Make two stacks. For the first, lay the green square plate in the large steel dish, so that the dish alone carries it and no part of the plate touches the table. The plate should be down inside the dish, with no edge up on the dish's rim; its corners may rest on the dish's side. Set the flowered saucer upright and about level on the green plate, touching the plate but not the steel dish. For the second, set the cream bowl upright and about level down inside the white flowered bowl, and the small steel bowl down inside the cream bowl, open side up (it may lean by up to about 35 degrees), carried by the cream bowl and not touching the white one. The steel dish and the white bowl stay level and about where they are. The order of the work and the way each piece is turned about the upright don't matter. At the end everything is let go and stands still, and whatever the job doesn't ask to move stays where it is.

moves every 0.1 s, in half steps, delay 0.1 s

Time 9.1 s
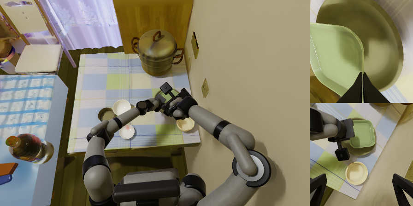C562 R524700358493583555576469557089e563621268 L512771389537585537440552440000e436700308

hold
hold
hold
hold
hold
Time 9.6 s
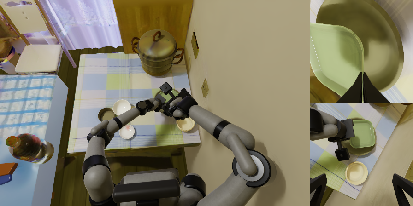C562 R524700358493583555576469557089e563621268 L512771389537585538440553440000e436700308

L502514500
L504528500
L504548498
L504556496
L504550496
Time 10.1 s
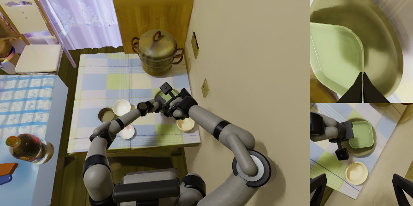C562 R524700358493583555576469557089e563621268 L512778390537585538440553440000e439703308

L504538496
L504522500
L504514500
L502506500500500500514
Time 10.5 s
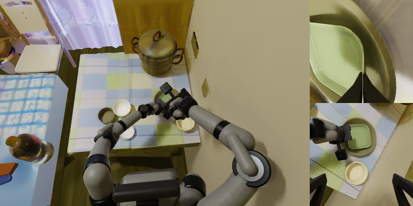C562 R524700358493583555576469557089e563621268 L512785390537585538440553440000e442706308

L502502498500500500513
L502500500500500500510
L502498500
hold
